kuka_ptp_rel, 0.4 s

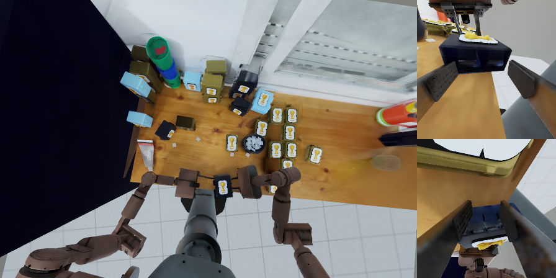R joints -74 92 76 -93 28 120 96, 275 -119 32, -31 31 -90, -91 -37 19, 42. L joints -70 -101 104 -95 -66 72 90, 226 6 29, 6 -98 -20, -98 -9 15, 82. Camera 416 57 946, 7 2 -100, 24 -97 -1

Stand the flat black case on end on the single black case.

R: PTP_REL {A1 -4.82, A2 1.38, A3 3.94, A4 -5.96, A5 -2.68, A6 -2.23, A7 9.47}
R: GRIP(42.1)
L: PTP_REL {A1 -5.01, A2 2.70, A3 4.46, A4 0.62, A5 1.51, A6 -3.91, A7 -6.50}
